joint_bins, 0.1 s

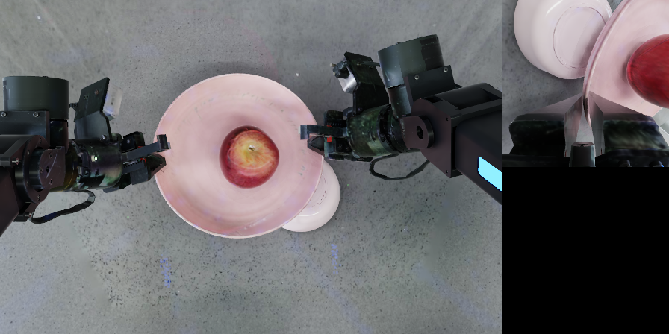R joints 10 120 73 -24 -28 17, 405 -93 83, 17 52 -83, 1 85 53, 6. L joints -6 118 69 -24 32 -15, 397 122 91, 17 -54 -82, -3 83 -55, 6. Camera 240 12 719, 22 -2 -98, -10 -100 0

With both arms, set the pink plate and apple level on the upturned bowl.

126 125 124 128 127 125 3 125 126 124 132 127 125 0
